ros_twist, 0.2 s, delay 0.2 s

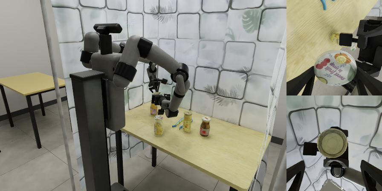R 405 -36 223, 63 77 9, -78 63 4, 84. L 443 17 222, -41 -58 -70, -39 -58 71, 59. Camera -630 -764 681, 72 61 -34, 65 -76 0

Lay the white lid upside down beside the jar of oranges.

right_twist: {linear: {x: -0.005, y: 0.001, z: 0.001}, angular: {x: 0.03, y: -0.05, z: 0.05}}
right_gripper: {position: 0.085}
left_twist: {linear: {x: -0.009, y: -0.012, z: 0.013}, angular: {x: -0.08, y: 0.03, z: -0.02}}
left_gripper: {position: 0.018}
